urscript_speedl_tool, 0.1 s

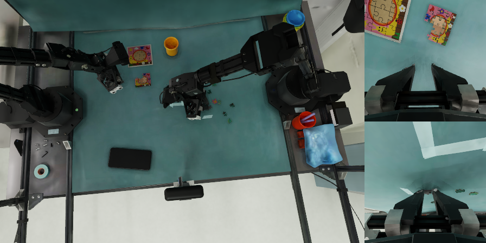R 89 850 251, 57 82 -7, 13 0 99, 14. L -259 822 359, 28 95 13, 43 0 -90, 30. Camera 861, -1 98 21, 100 1 0

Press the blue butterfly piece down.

speedl(in_tool([-0.013, -0.007, -0.062, 0.04, 0.20, -0.02]), a=5) # right
rq_move(216) # right
speedl(in_tool([0.000, 0.000, 0.000, 0.00, 0.00, 0.00]), a=5) # left
rq_move(136) # left
